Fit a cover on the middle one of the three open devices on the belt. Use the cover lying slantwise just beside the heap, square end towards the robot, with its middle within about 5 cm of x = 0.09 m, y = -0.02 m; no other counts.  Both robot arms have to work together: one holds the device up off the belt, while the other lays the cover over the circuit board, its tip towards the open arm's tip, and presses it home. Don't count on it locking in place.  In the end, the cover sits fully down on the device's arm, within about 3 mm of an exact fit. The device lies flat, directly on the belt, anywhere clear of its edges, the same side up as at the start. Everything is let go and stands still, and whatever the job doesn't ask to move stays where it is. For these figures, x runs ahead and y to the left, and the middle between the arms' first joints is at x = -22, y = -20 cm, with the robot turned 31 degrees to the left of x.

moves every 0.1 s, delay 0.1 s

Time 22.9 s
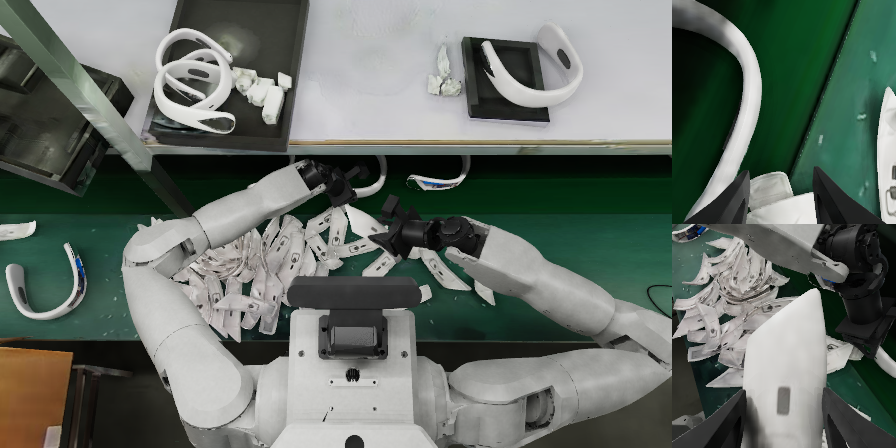C570 R517758341429562533549510587047e649748274 L508827393546588510534493406038e395757325

R499491499505500496500 L508498517503506506500
R499496496502499496500 L507498512502504503500
R497497495502499497500e503484509 L505501508501504503500
R497496496503499497500e504480510 L503505505500504503500
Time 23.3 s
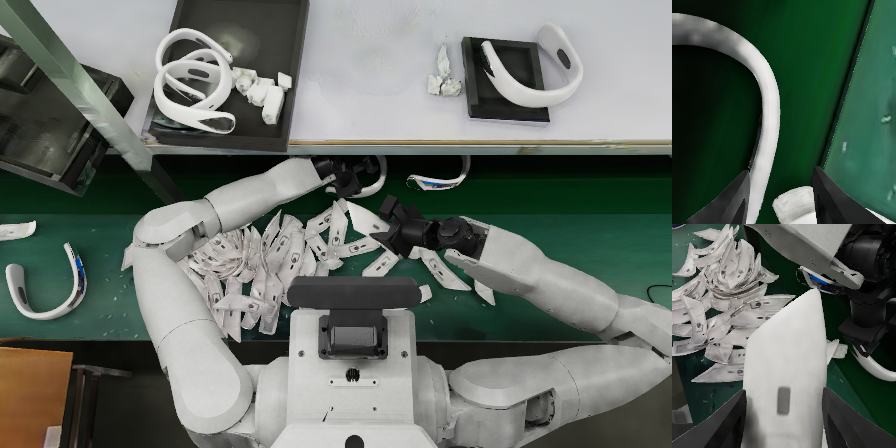C570 R517756341432564535549504587047e650745276 L510826398542590510528498404038e401751332

R498493498504500497500e504480510 L505505505501504503500
R501492501504500497500 L505502504501502502500
R500493501 L503498504
L501498502
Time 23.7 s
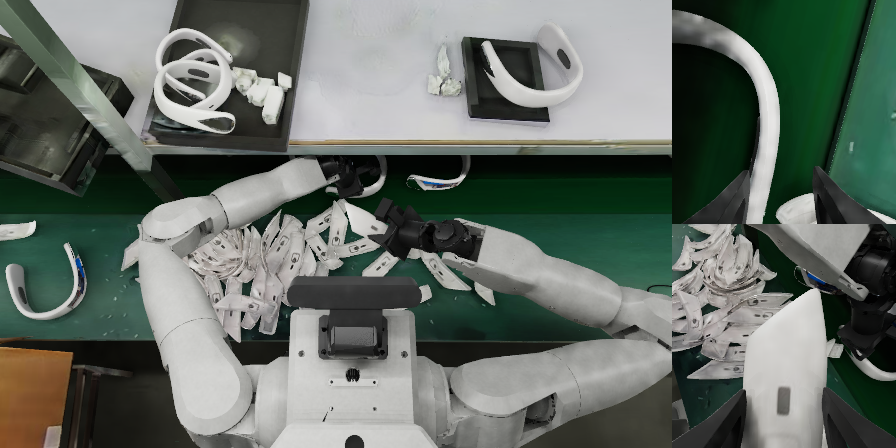C570 R517754341434565537548499588047e650740279 L512829398539592509524499403038e404750334

L499499502
hold
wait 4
L507510506
L514520511499500501500
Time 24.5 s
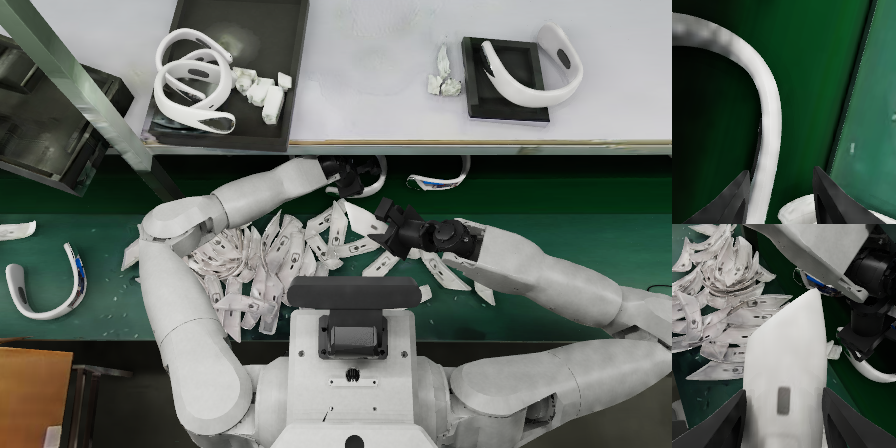C570 R516754340434565537548498588047e650740280 L512829399539592509524499403038e405750335

L517525510
L518523502
L514521498
L508515497
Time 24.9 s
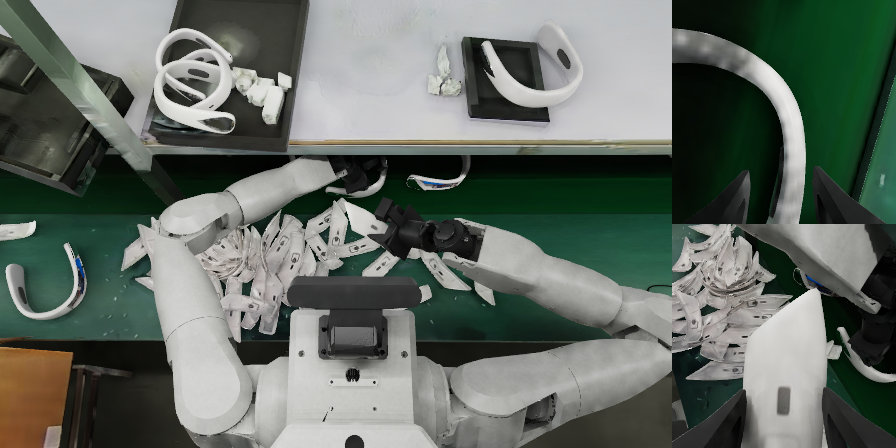C570 R516754340434565537548498588047e650740279 L517836404538592509525499403038e413753337

L504513499e508513496
L505511500e507513496
L505514498
L506513495
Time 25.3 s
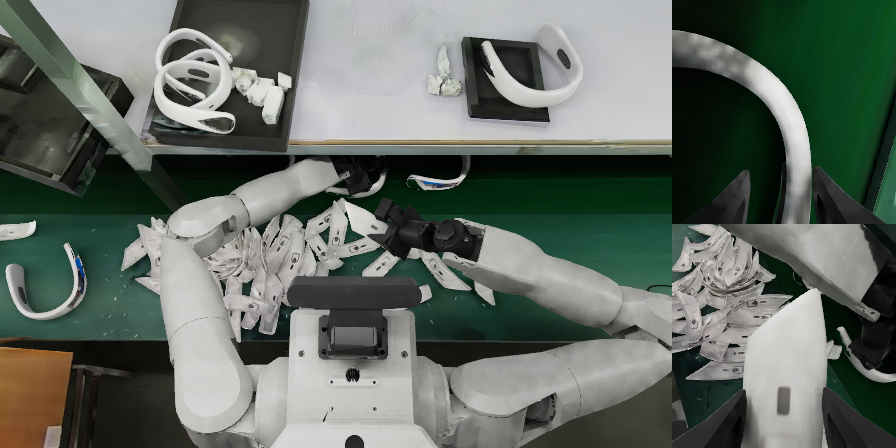C570 R516754340434565537548498588047e650740279 L518839405538592510525500403038e416756336

L505511496
L505510498
L504509499
L504508498
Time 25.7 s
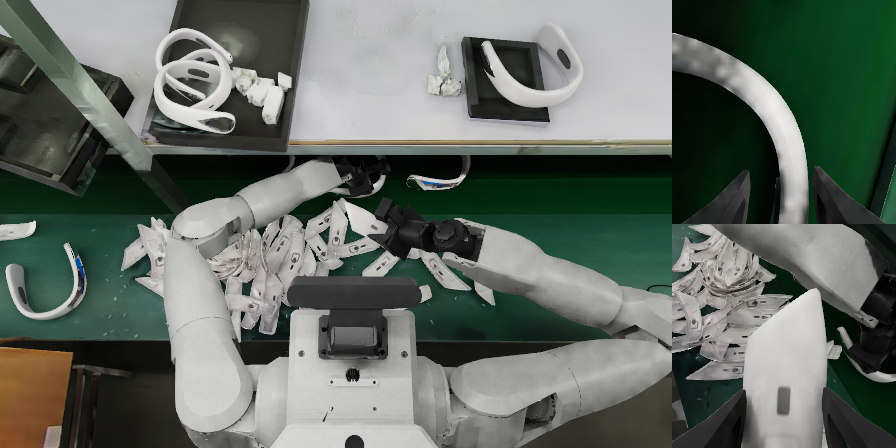C570 R516754340434565537548498588047e650740279 L520843405538592509525499403038e418758336

L503506497500500501461
L502504497500500501461
L501503499501500500475
L500503500501500500483e500505497
